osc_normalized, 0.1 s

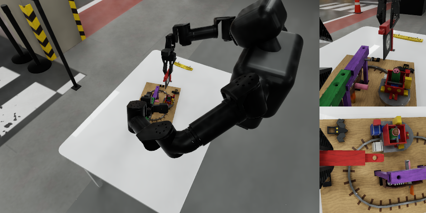R 517 -183 161, -12 33 -94, 98 19 -6, 20. L 491 86 201, 32 -80 -50, -24 44 -87, 34. Camera 49 745 1082, 31 -55 -78, -87 -50 0

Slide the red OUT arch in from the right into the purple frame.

[0.044, -0.001, -0.027, -0.033, -0.019, 0.024, 1.00, 0.000, 0.000, 0.000, 0.000, 0.000, 0.000, 0.30]
